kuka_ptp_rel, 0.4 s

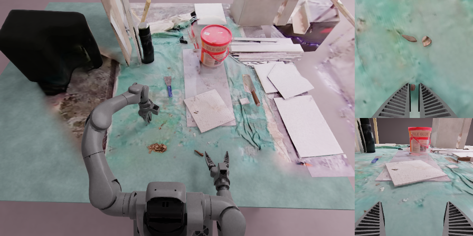R joints -127 3 9 -163 4 -17 7, 342 -259 68, 93 1 -36, 2 -100 3, 119. L joints -61 25 135 -72 -38 11 -64, 589 185 15, 0 0 -100, -95 32 0, 16. Camera -88 -44 1187, 52 2 -86, 3 -100 -1

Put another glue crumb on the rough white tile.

R: GRIP(118.4)
L: PTP_REL {A1 -0.43, A2 -0.90, A3 1.58, A4 0.49, A5 -1.43, A6 -0.90, A7 0.82}
L: GRIP(16.1)
